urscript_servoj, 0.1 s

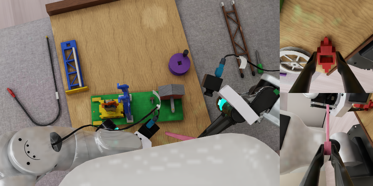R joints -41 -61 60 -7 135 28 75, 163 -104 185, -47 85 -23, 27 -11 -96, 10. L joints -85 15 -128 -10 -99 35 50, 162 61 48, -10 15 -98, -84 -54 0, 28. Camera 163 17 781, 19 -4 -98, -20 -98 0
servoj([-0.7153, -1.0566, 1.0499, -0.1160, 2.3565, 0.4899, 1.3105]) # right
rq_move(190) # right
servoj([-1.4826, 0.2691, -2.2263, -0.1669, -1.7245, 0.6046, 0.8673]) # left
rq_move(64) # left

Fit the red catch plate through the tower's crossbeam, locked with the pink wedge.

rq_move(255) # right
servoj([-1.4758, 0.2659, -2.2294, -0.1563, -1.7215, 0.5986, 0.8642]) # left
rq_move(57) # left
